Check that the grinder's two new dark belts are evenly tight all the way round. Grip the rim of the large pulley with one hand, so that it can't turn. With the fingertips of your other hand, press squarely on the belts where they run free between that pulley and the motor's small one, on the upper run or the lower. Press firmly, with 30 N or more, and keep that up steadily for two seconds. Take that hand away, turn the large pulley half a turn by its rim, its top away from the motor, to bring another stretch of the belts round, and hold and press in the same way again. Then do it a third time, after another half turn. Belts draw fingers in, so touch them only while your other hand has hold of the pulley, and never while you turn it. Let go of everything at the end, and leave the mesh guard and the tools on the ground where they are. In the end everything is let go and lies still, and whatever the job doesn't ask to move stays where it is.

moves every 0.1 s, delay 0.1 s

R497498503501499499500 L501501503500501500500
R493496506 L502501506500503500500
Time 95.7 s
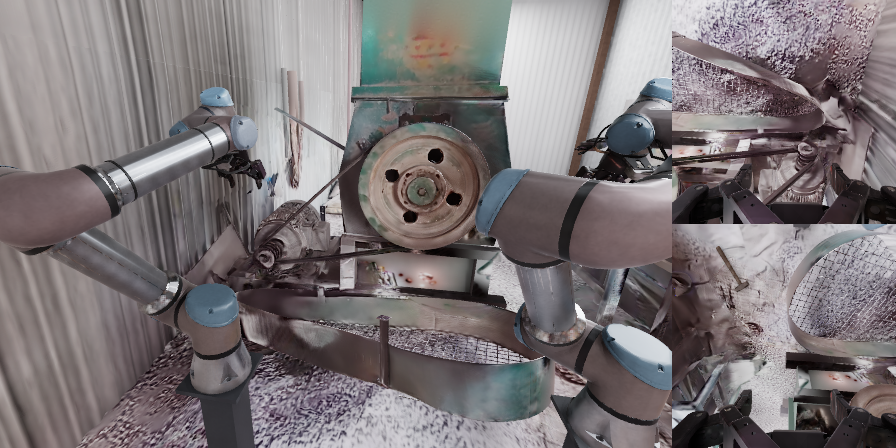C519 R682561472510588547401502517088 L430563516507588547401499516088

R483491514504497497500 L506503514501507499500
R474487521506495495500 L509504521501511499500
R460480533510492492500 L514506533502516498488
R449474543513489490500 L518509543503521498488
R437467553517487487500 L523510553504526497471
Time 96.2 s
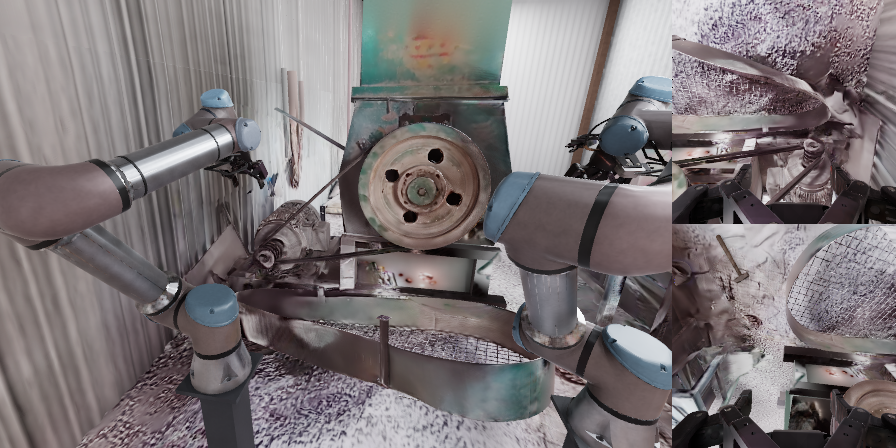C519 R677558476512585551401506513088 L432564521512587547403500524088

R428462561520485485500 L526511561505530496471
R422460567522483483500 L528512566505533496460
R418458570524481482500 L528512569505534496462
R417457571526480481500 L529513571505535496460
R416457572527479480500 L529513571506535496461
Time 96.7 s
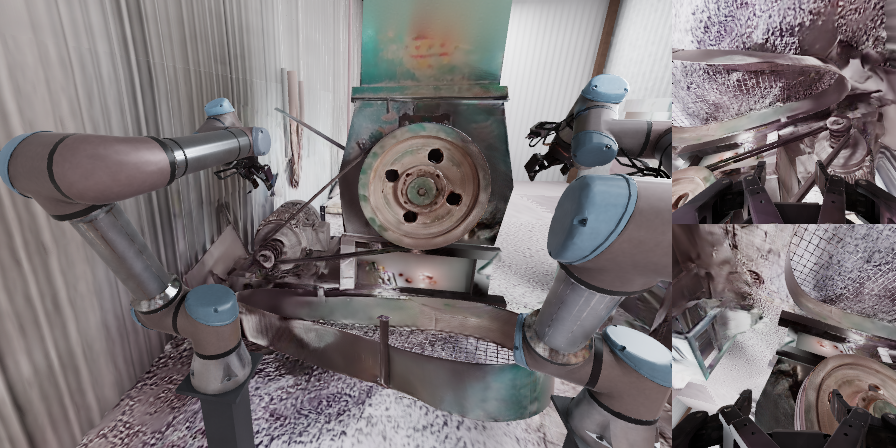C519 R656547495515570569402521500088 L440568538529585544415502553053

R417458573528478479500 L529513571506535496460
R418458573529477478500 L529513571506535496467
R420459573531476477500 L529513571506536496471
R422460573533474475500 L529514571505536495478
R426461573535473473500 L529514571505536495488
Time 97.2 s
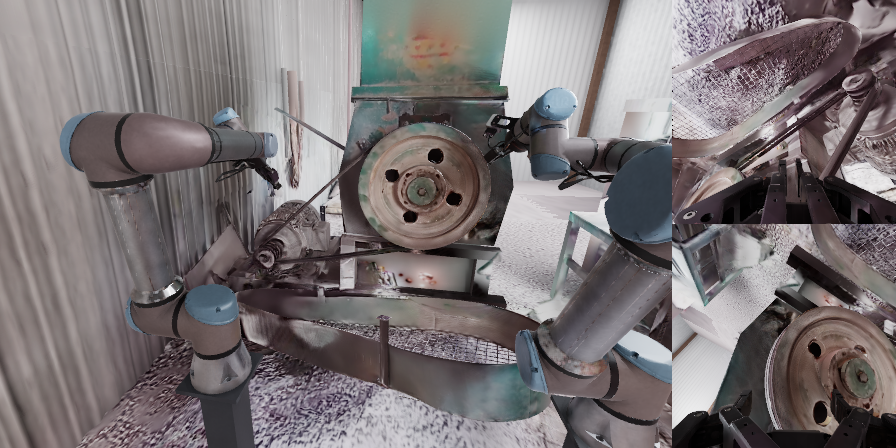C519 R632534517509544589411544487088 L449571560547581534440501580009

R429462573537471471500 L529515571505535495494
R437466570540469469500 L529514571505535495500
R443469568542468468500 L529514571505535496500
R456476560541468468500 L528514569505535496500
R467482552539470469500 L528515568505535496500
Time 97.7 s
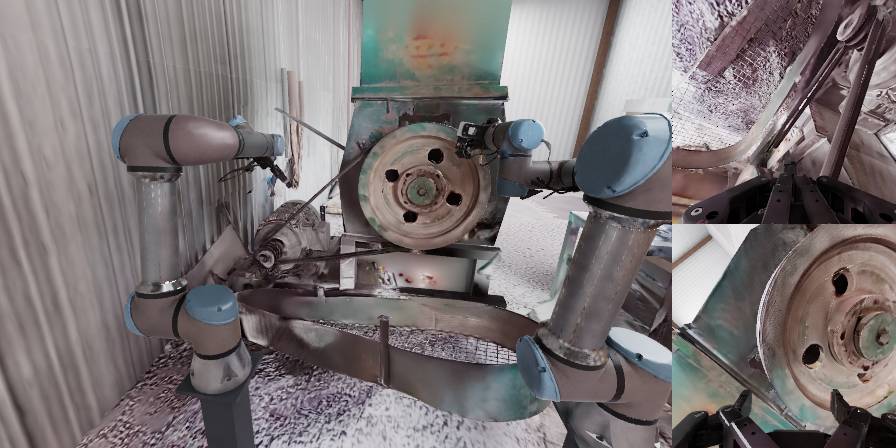C519 R612523539486507599433573486088 L458575581561577518473498596000

R478489540534474473500 L526514563505532496500
R487494531529478477500 L524513558504529496500
R493498522522484482500 L520511549503525497500
R497500515516488487500 L517510541503521497500
R499501509510492492500 L512508530502516498500
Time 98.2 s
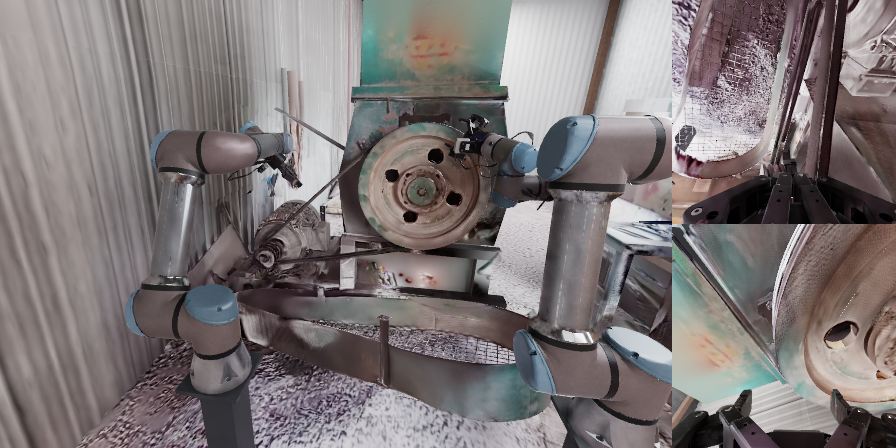C519 R605519551460481590457590500088 L465579599567575501505494600000

R500501505506495495500 L510506522501511498500
R500500503503498497500 L506504514501507499500
L504503508500504499500
L502502504
L502501502
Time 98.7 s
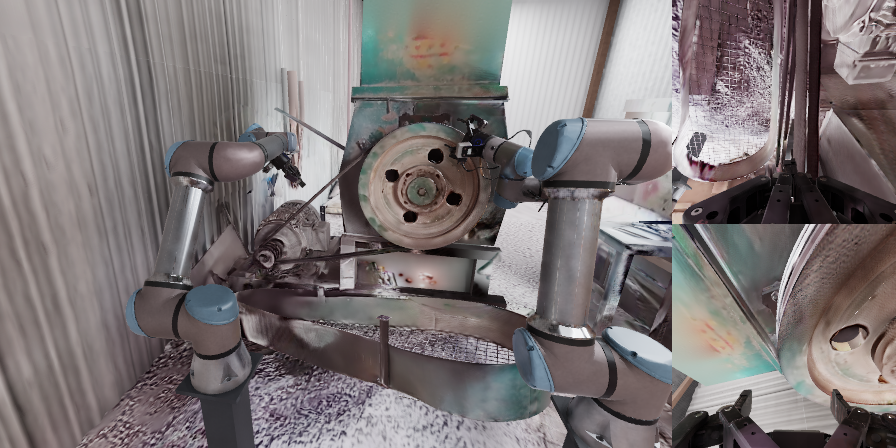C519 R605519553454478586462593504088 L468580606568574494516493598000

hold
hold
hold
hold
hold
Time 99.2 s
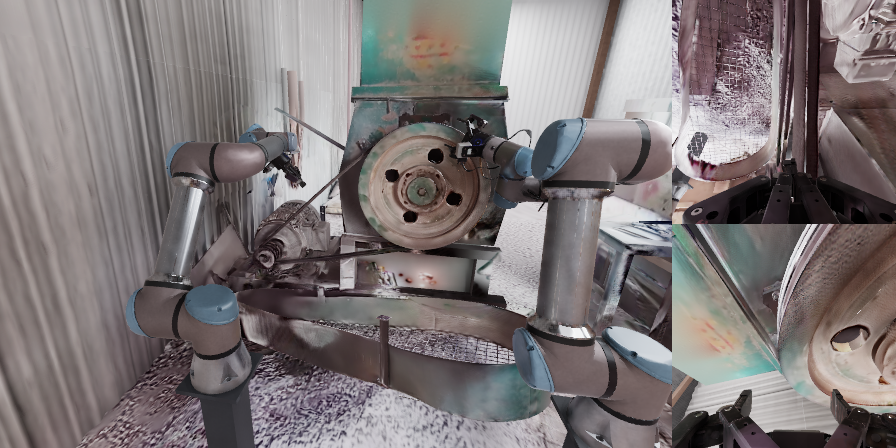C519 R605519553454478586463593504088 L468580606568573494517493598000

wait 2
R501501505
R502501509
R505502522
R507504534
R509505542
R510505546
R509505541
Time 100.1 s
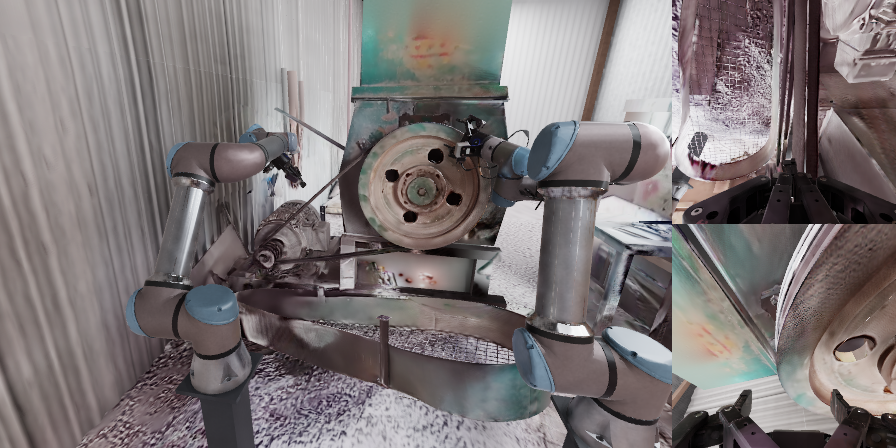C519 R606520560454478586463593504088 L468580606568573493517493598000

R508504536
R506503526
R504503519
R503502512
R502501507
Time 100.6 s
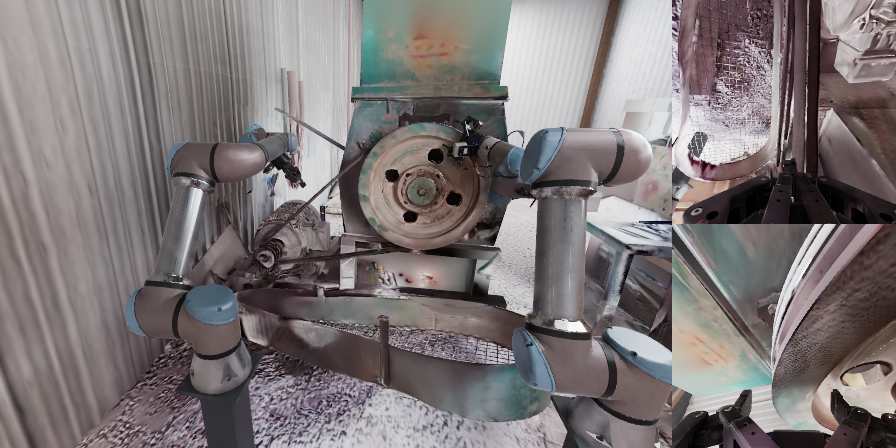C519 R608521570454478586463593504088 L468581606568573493517493598000

R501501504500500500460
R501501502500500500460
R501501501500500500460
hold
R500500500500500500460
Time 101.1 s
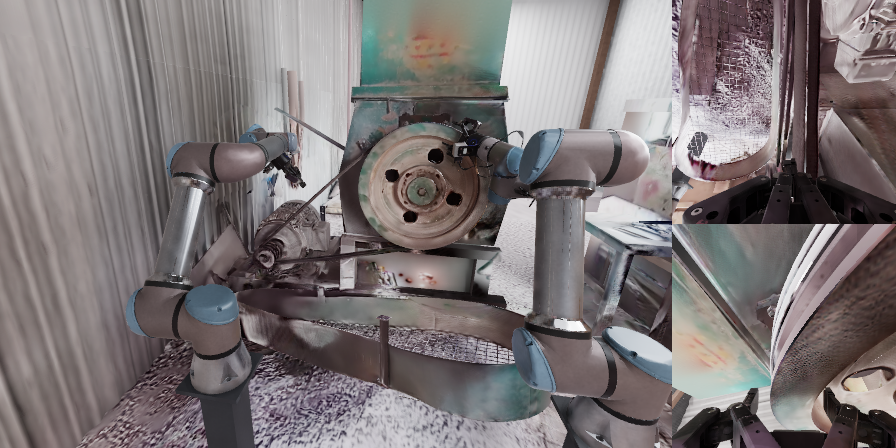C519 R608521571454478586463593504067 L468581606568573494517493598000

R500500499500500500460
R500500499500500500460
R500500499500500500460
R500500499500500500460 L502502503
R500499499500500500460 L505504507
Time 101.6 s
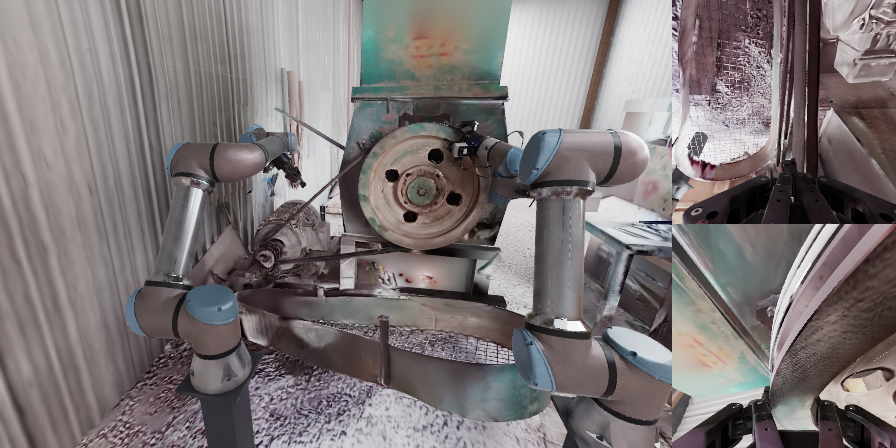C519 R608521571454478586463593504044 L468580606568573494517493598000

R500499499500500500460 L513511514
L521519520
L527525520
L530529518
L527527512
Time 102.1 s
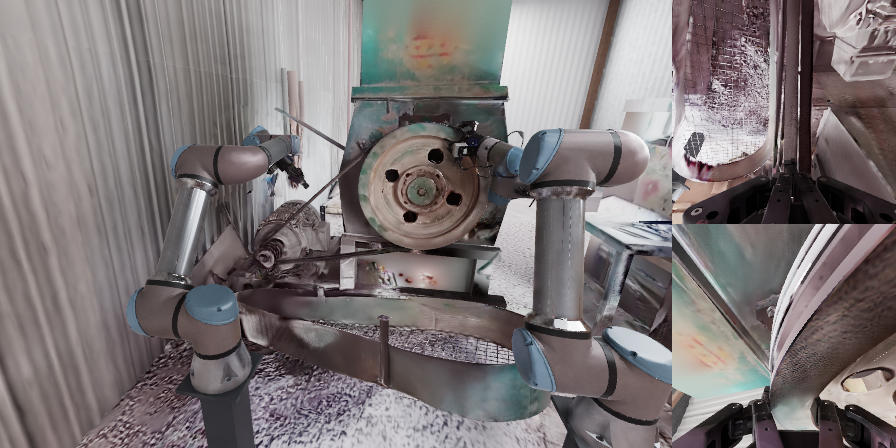C519 R608521571454478586463593504044 L472583610568573494517493598000

L523525507
L517521503
L513517501
L509514500
L507511499
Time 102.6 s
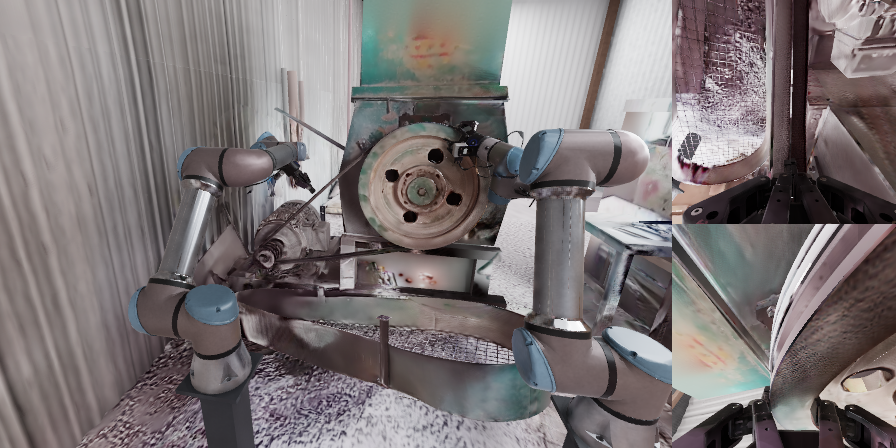C519 R608521571454478586463593504044 L478589612568573494517492598000

L505510499
L504509499
L504507499
L504507499
L504507499
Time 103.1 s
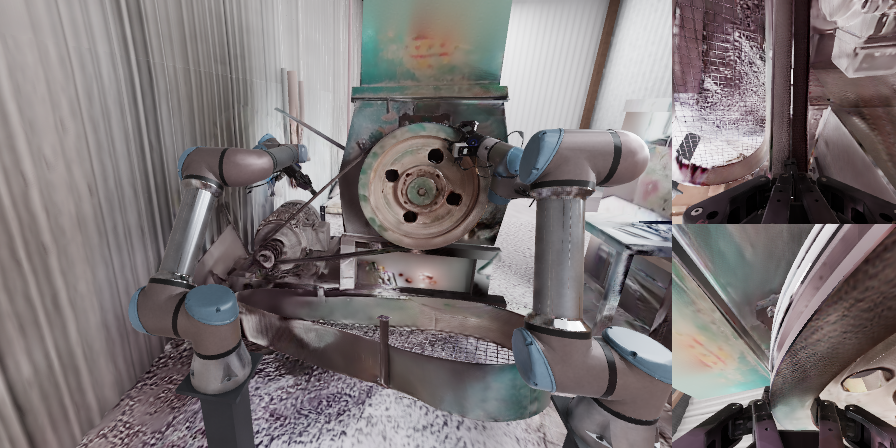C519 R608521571454478586463593504044 L479591612568573494517492598000

L503507499
L503507499
L503507499
L503507499
L503506499
L503506499
L503506499
L504507499
L504508498
L504508498
L504508498
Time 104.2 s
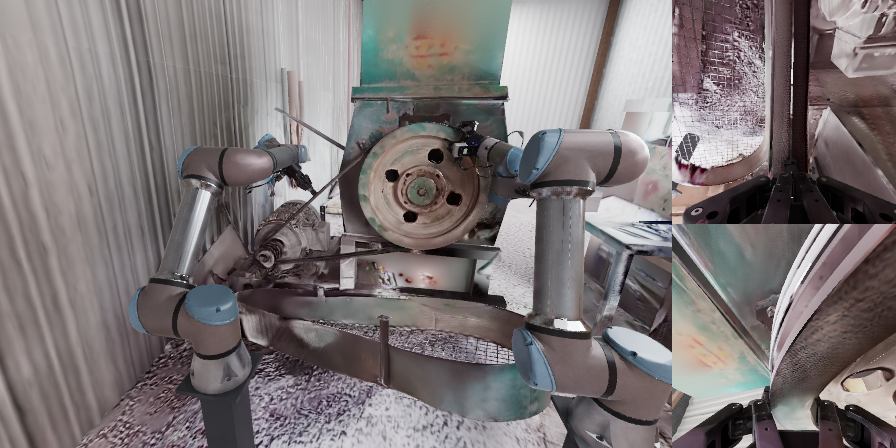C519 R608521571454478586463593504044 L480591612568573495517492598000

L504508498
L504508498
L504508498
L504508498
L504508498
L504508498
L504508498
L504508498
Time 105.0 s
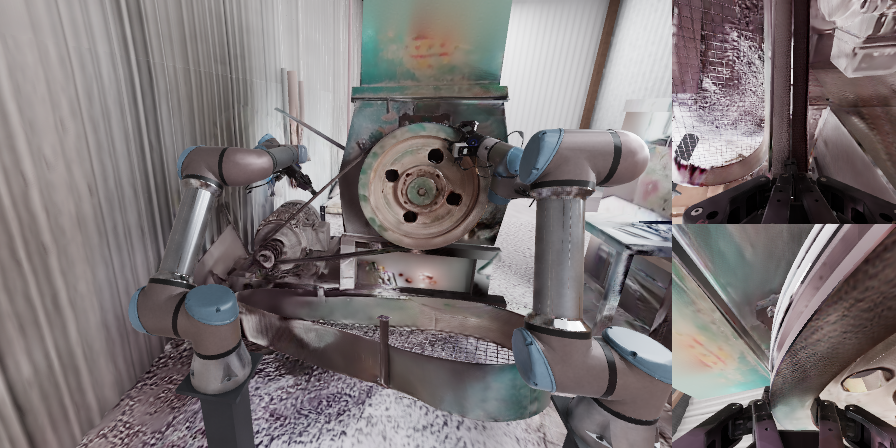C519 R608521571454478586463593504044 L480591612568573495517491598000

L504508498
L504508498
L504508498
L504508498
L504508498
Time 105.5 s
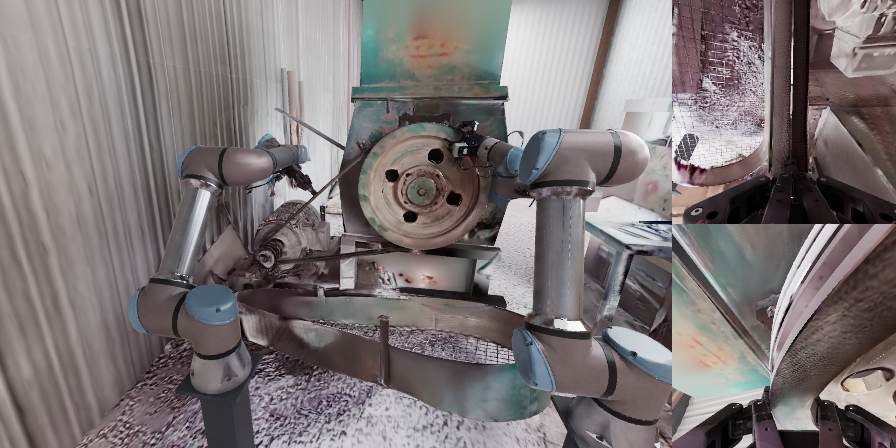C519 R608521571454478586463593504044 L480591612568573495517491598000

L504508498
L504508498
L504508498
L504508498
L504508498
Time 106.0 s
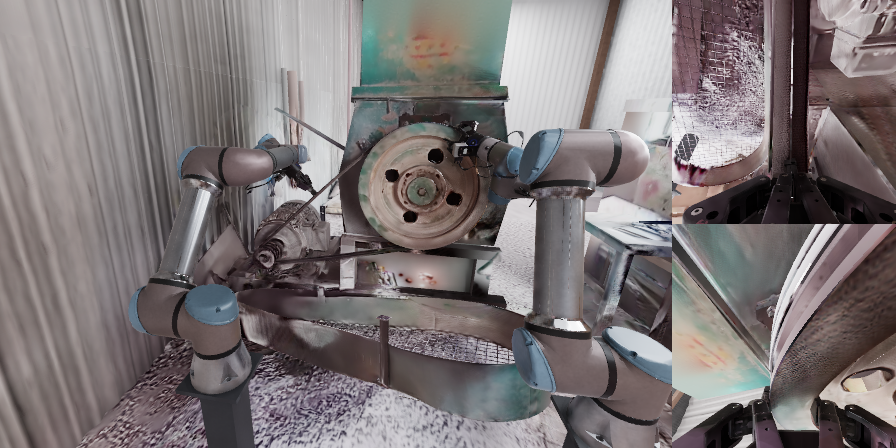C519 R608521571454478586463593504044 L480591612568573495517491598000

L504508498
L504508498
L504508498
L504508498
L504508498
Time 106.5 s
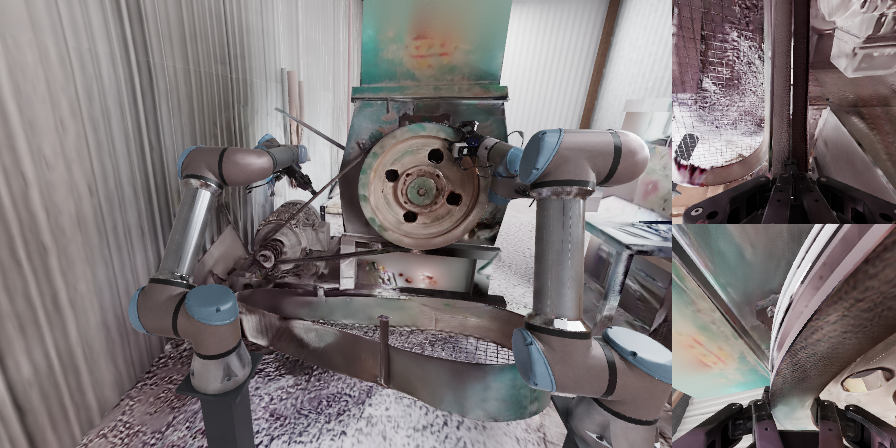C519 R608521571454478586463593504044 L480591612568573495517491598000

L504508498
L504508498
L504508498
L504508498
L504508498
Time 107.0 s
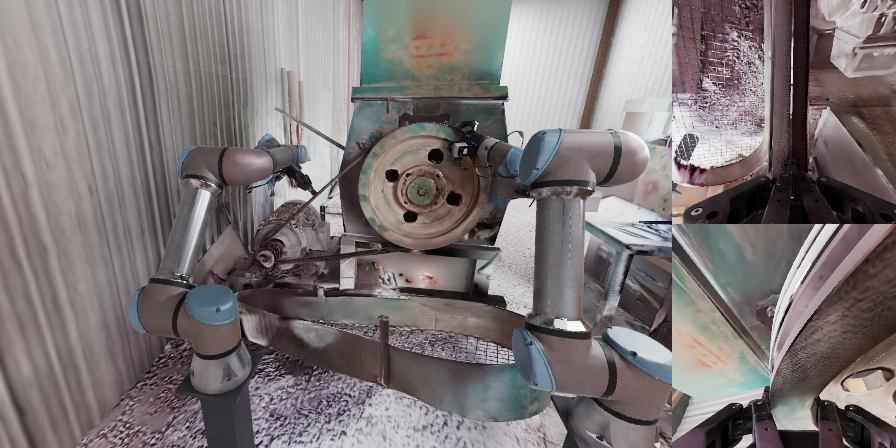C519 R608521571454478586463593504044 L480591612568573495517491598000

L504508498
L501504499
L497500500
L487490497
L477479495
L469473489
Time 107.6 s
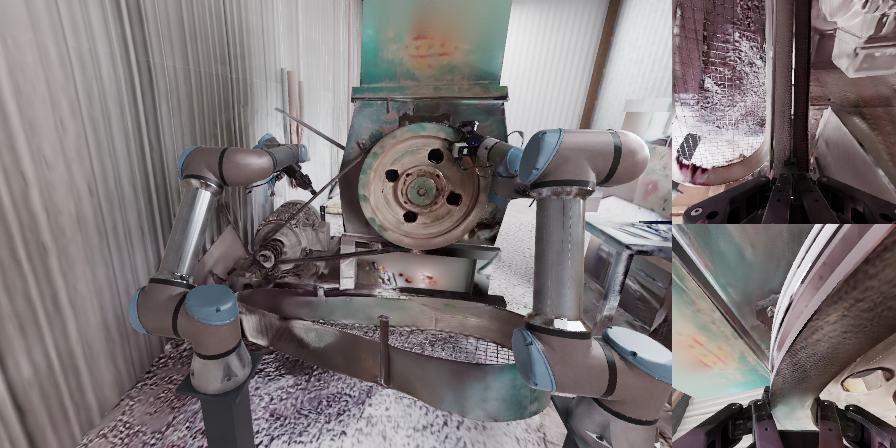C519 R608521571454478586463593504044 L479590611568573494517492598000

L465469484
R503501500 L471472483
R505502500500501501490 L477478484
R509503499501501503490 L485487488
R512505498501501505490 L491493492
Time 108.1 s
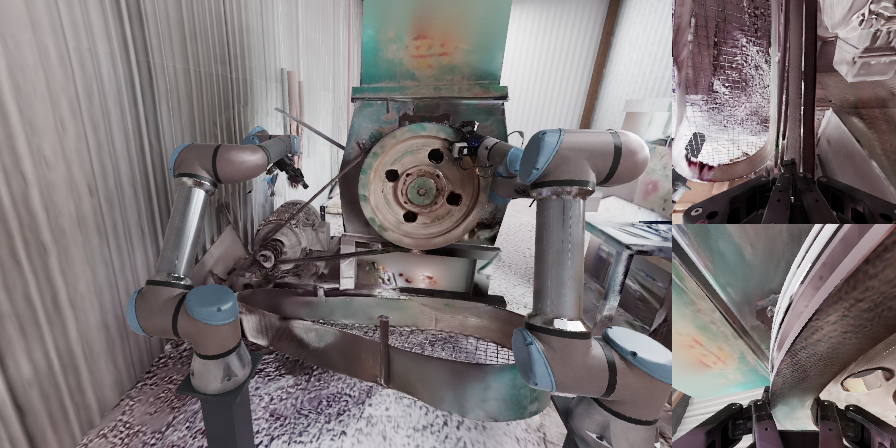C519 R609521571454478586462593504044 L470582607568573494517493598000

R518507497502501508490 L495497496
R522509496502502510490 L497499498
R526513495502502513490
R530515494503502515490
R535520492503502519490
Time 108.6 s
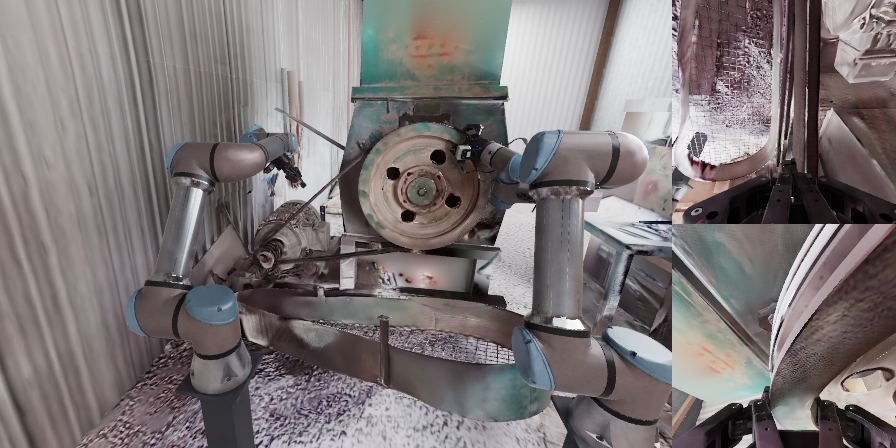C519 R613523570457472586455589506044 L469581606568573494517493598000

R538523491504503521490
R541529490504503524490
R543533489505503526490
R543538489505503527490
R543541488505503528490
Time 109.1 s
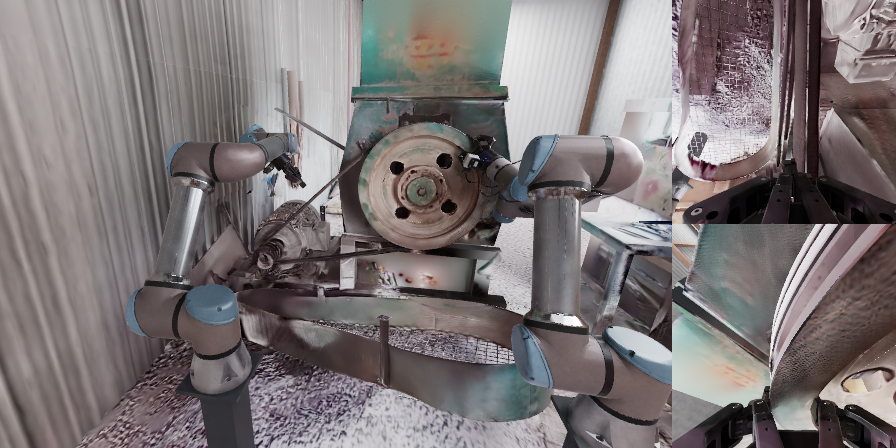C519 R624530567466460585436576511044 L468581606568573494517493598000

R541545489504503529490
R539548489504503529490
R535551490504503529490
R533553490504503530490
R529555491504503530490
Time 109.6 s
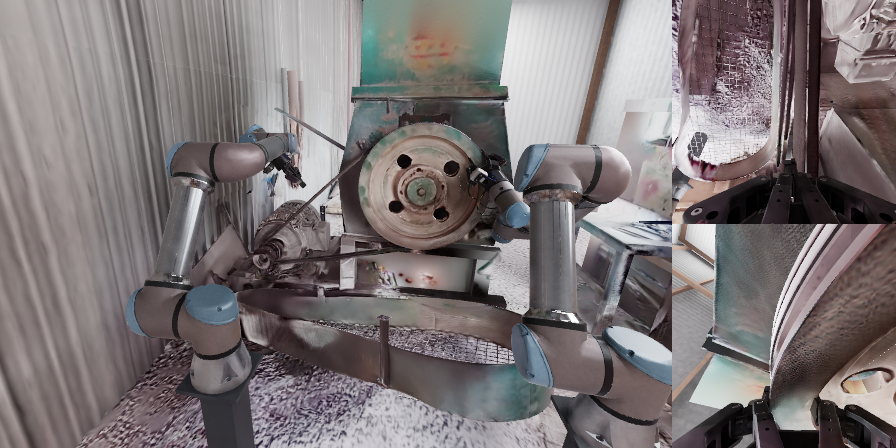C519 R636542564483448584417554516044 L468581606568573494517493598000

R526557492503502530490
R522559492503502530490
R519561493502502530490
R514562494502502530490
R511563494502502530490
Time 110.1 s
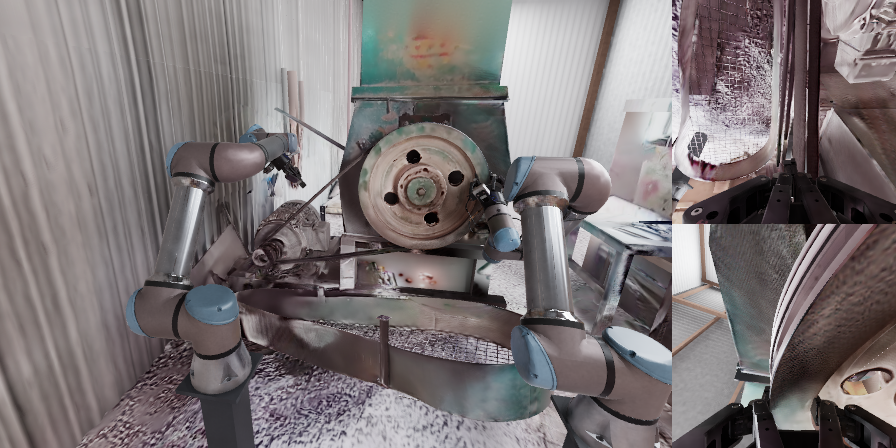C519 R644559562502442582405525520044 L468581606568573494517493598000

R507563495501502530490
R503564496501502530490
R499563497501501530490
R496563498501501530490
R491563499500500531490
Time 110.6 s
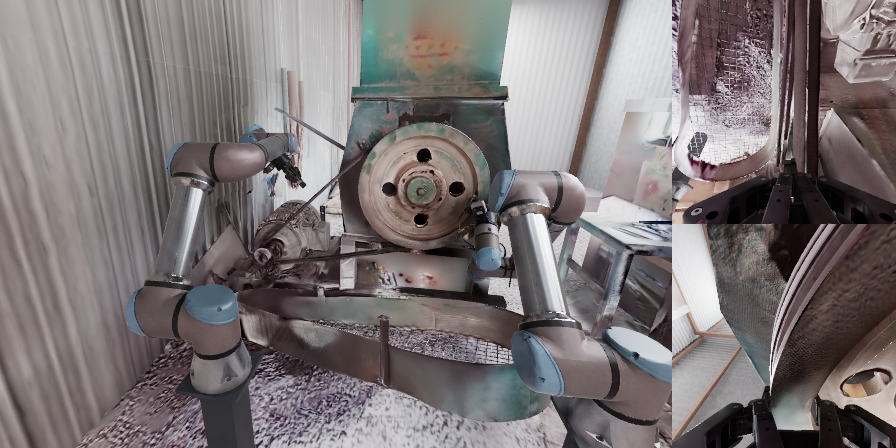C519 R646577560522445581403494522044 L468581606568573494517493598000

R488563500499499531490
R484562501497499531490
R480561502496498531490
R476560503496497531490
R473558503496496531490
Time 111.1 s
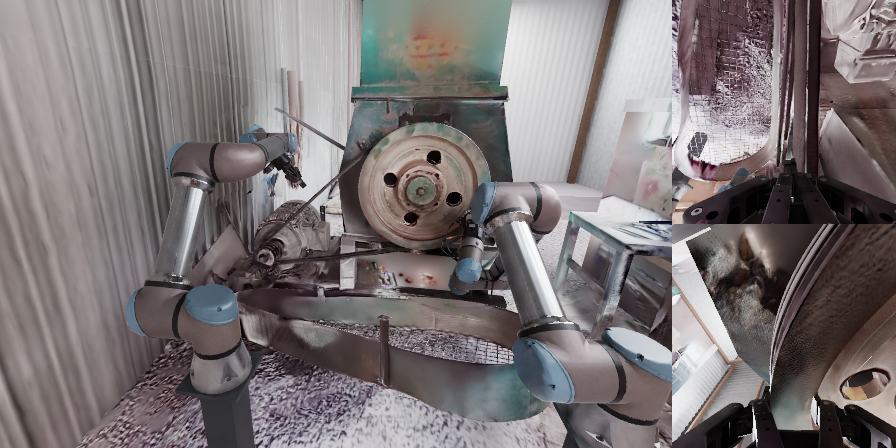C519 R643595560538456581409464522044 L468581606568573494517493598000

R469556504496495531490
R466555505497495531490
R463552506497495531490
R460550506498494531490
R457547507498494531490
